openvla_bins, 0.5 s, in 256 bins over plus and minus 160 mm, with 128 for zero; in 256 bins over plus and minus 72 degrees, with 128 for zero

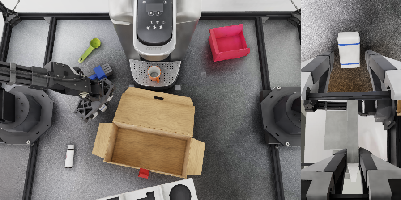R 106 282 513, -78 -60 18, 3 25 97, 13. L -175 24 831, 3 28 96, 62 -76 20, 39. Camera 815, -2 -27 -96

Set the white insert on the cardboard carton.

128 128 128 128 128 128 0 127 126 121 128 128 128 145
